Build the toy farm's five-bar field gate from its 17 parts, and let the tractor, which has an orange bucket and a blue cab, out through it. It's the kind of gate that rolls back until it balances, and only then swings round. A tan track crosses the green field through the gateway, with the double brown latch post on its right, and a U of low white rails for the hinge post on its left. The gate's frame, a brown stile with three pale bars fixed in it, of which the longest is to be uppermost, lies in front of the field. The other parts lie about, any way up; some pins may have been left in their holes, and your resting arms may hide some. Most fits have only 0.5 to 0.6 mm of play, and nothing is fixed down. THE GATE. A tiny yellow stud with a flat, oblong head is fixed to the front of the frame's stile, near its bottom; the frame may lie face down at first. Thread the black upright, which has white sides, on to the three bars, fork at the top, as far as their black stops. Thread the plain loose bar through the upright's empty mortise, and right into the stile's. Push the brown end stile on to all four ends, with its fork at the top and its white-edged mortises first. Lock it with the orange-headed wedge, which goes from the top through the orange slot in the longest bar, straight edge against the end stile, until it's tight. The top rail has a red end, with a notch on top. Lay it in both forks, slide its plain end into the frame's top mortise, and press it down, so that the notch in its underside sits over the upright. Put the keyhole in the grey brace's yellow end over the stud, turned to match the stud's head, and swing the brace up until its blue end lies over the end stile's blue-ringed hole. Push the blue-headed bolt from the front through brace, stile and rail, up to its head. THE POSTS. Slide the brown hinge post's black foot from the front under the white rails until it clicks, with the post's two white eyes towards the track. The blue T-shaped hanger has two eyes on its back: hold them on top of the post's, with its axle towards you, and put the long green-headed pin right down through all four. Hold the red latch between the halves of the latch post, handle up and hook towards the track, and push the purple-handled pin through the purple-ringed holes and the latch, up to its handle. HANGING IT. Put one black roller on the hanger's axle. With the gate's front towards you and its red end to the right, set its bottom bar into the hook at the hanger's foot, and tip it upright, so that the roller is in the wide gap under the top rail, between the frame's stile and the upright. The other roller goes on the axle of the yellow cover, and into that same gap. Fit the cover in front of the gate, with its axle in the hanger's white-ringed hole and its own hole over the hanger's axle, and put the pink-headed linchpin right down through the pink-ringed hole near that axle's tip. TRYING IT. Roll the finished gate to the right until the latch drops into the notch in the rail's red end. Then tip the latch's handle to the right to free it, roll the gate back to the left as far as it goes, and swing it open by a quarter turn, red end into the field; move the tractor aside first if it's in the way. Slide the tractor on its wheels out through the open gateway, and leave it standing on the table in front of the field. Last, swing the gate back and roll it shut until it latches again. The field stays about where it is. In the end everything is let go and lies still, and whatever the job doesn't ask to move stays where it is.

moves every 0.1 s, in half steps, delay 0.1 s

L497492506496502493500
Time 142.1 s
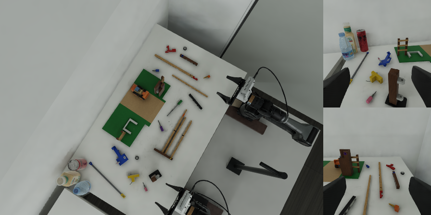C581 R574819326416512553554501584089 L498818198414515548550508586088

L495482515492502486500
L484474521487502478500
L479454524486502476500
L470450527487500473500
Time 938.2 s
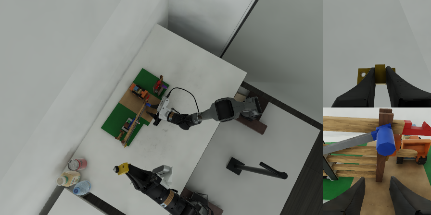C581 R482856300417541537545511589034 L473706234422476559453584472014

L479546508461480525490
L491522505474488522490
L497522506475492521490
L501526509473494521490
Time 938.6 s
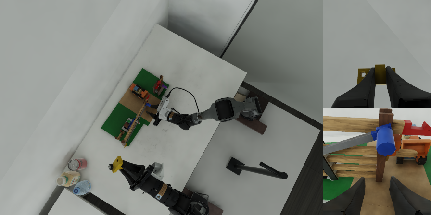C581 R482856300417541537545511589034 L466719236417486555454573449014

L502524508474496520490
L503528510474498520490
L504534511473498518490
L505542513472500519490
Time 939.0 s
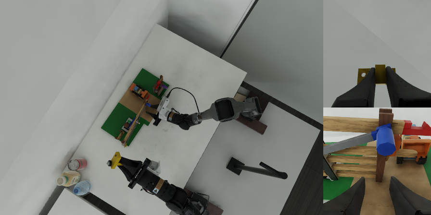C581 R482856300417541537545511589034 L463730239416495554456563436014

L507544512472502516490
L510544513474504515490
L513542513474506515490
L517516509482506517490
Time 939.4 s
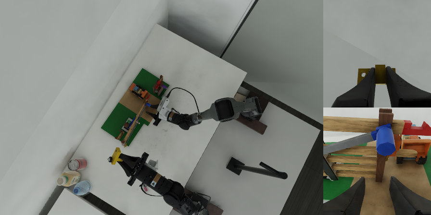C581 R482856301417541537545511589034 L461745241415507553458552425014

L517516509482508517490
L518524510481508516490
L518540510478508513490
L518520508483508515490
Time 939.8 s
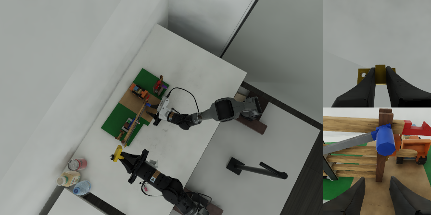C581 R482856301417541537545511589034 L461755242416514552458544420014

L519522505487510513490
L519530505486510511490
L520544507483510510490
L520520507487510513490
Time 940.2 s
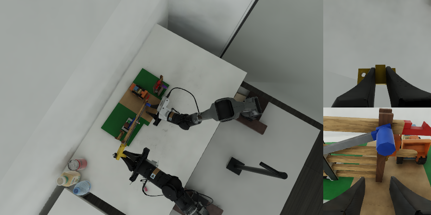C581 R482856301417541537545511589034 L462769243417524551458534416014

L521520504488510512490
L523528503487512510490
L523546503482512508490
L520526502487510510490
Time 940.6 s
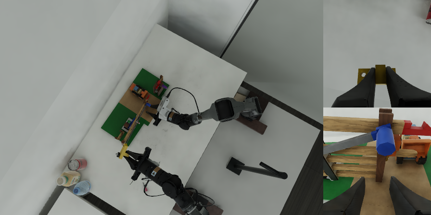C581 R482856301417541537545511589034 L463780243419531550457527414014

L522526501487512510490
L522534498486512508490
L524550497482512506490
L522532498486510508490
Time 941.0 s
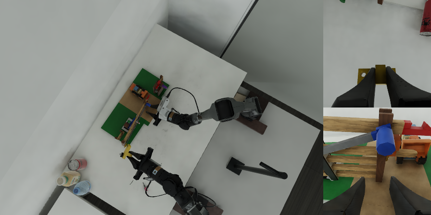C581 R482856301417541537545511589034 L465791243422538549455520413014

L521532497486512508490
L523540496485512506490
L525554492482512506490
L520536495487510505490
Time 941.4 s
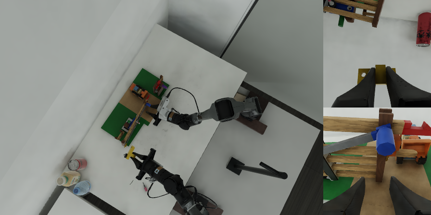C581 R482856301417541537545511589034 L468800241424544547454514413014

L519540493487510505490
L521544492486510504490
L522552490486510504490
L518542492487510505490
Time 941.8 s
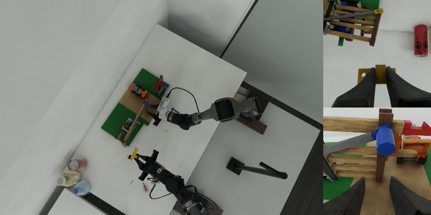C581 R482856301417541537545511589034 L471812239427551545452508413014

L517532493490510506490
L513524495491510505490
L513520495491508505490
L510516494494506506490
